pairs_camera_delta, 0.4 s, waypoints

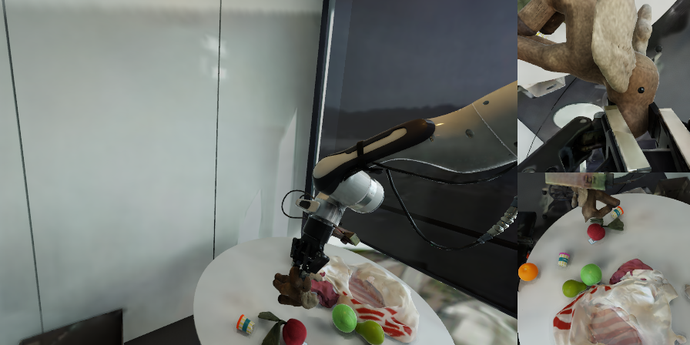R 106 286 571, -45 88 -15, 38 4 -92, 30. Camera 639, 7 -99 -14

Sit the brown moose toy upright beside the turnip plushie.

position x=-40 y=+18 z=-30 rotation rx=-12.2 ry=+7.6 rz=+21.0 grip=-30
